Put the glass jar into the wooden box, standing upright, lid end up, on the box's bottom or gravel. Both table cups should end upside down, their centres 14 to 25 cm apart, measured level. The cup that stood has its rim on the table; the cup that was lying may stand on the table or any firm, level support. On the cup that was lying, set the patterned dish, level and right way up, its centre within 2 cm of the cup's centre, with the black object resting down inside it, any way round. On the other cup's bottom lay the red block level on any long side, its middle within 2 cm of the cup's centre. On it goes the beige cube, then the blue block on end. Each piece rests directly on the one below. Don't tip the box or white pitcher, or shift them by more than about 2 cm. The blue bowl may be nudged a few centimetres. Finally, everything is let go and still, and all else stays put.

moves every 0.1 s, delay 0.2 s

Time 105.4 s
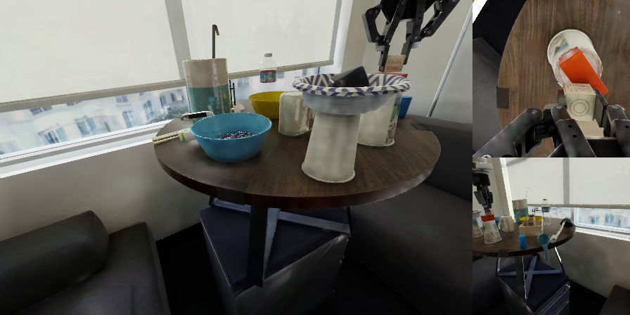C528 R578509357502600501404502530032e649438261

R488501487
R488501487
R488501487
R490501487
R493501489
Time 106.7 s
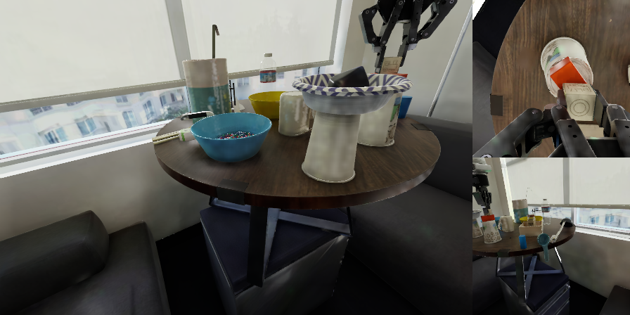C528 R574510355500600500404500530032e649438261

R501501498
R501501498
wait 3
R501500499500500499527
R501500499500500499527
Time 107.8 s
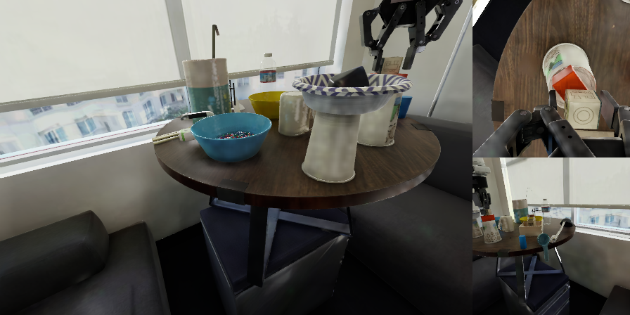C528 R575511353500600498404501530054e650439261

R512469537
R519481546
R527493550
R532500552
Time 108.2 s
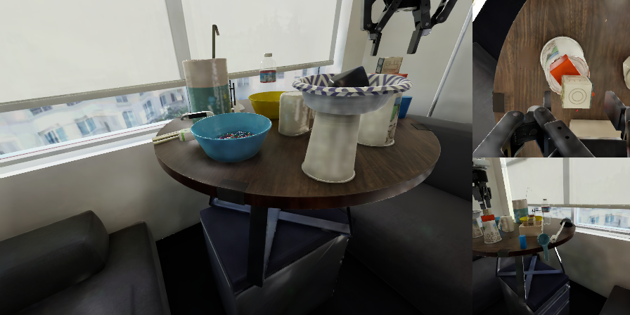C528 R575505356498600500405498531059e650438261

R535503552501499498500
R536504551503498498500
R537504549503498498500
R539505547504498498500
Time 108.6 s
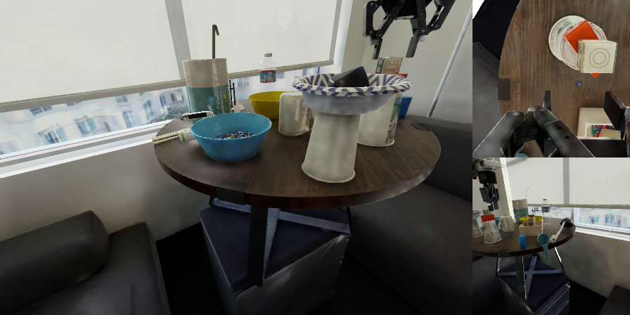C528 R583508365498600497405499532059e648437265

R540506544504498498500
R542508543504498498500
R543510540504498498500
R544512538503498497500
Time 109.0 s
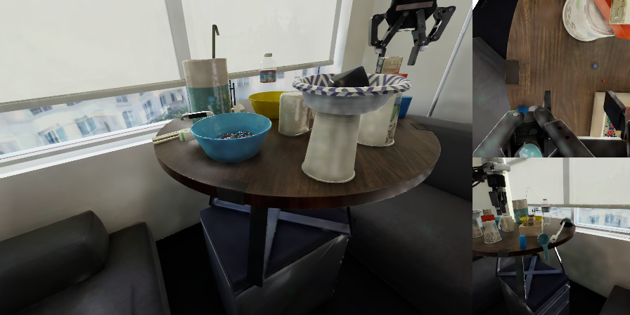C528 R592513374498600497405499532059e646436268

R545513536503497497500
R545514534504497497500
R536508529504497497500
R534507526504498497500
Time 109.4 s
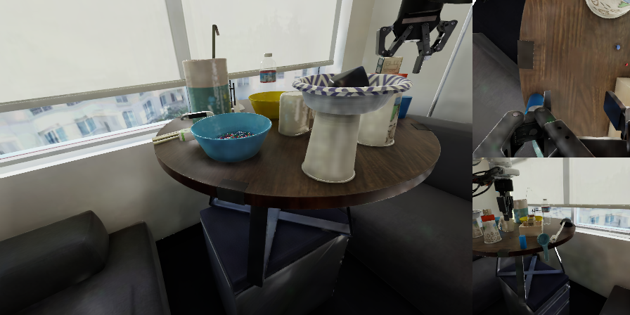C528 R602518380498600496405499532059e645436270

R531506524504498497500
R531506524504498498500
R528504522504497498500
R525504521504497497500
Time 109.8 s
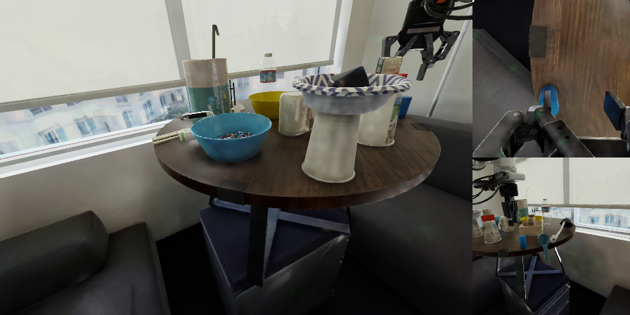C528 R609523384498600497405499532059e645436272

R522503519504497497500
R520502518504498497500
R520502518503498497500
R521501518503498497500
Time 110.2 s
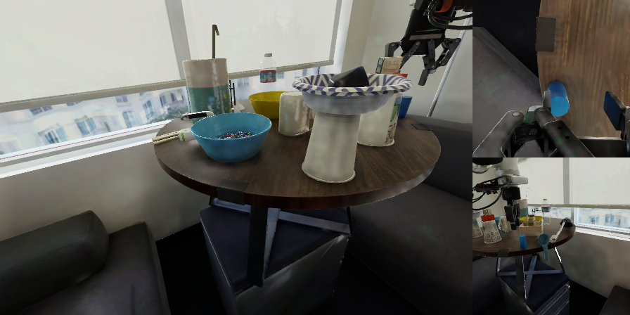C528 R613526385497600497405498532059e645435273

R521501518504497497500
R520501518504497497500
R519499517504497497500
R517497516504498497500
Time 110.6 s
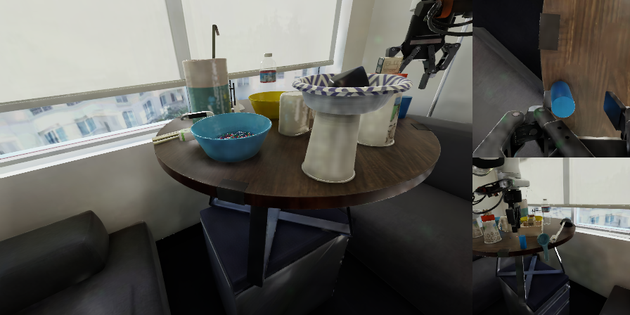C528 R615529386497600497405498532059e644435274

R516495516504498497500
R515493516504498497500
R515493516504498497500
R515493516504498497500
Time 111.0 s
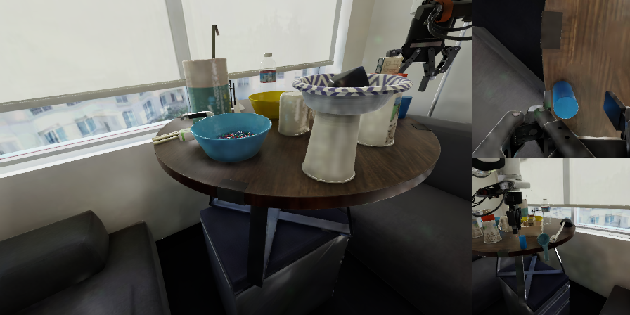C528 R615530386497600497405498532059e644435274

R513493513503498497500
R509494510502498498500
R505495507
R501497504
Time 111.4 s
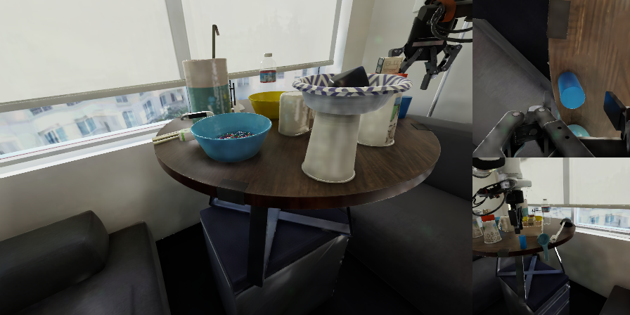C528 R618529389499600500405499531059e644435274

hold
hold
hold
hold
